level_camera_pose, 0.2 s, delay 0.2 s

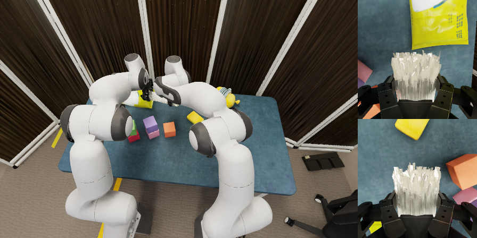R -31 931 739, -4 100 2, -26 1 -96, 58. L -173 928 777, 15 98 9, 26 -13 96, 57. Camera 1099, 1 84 54, 100 -1 0
R492733435496600502474501404058 L457732444515598509526487596057

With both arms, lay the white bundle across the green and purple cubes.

R483727420496600500490500401019 L446727424515598512509486599017
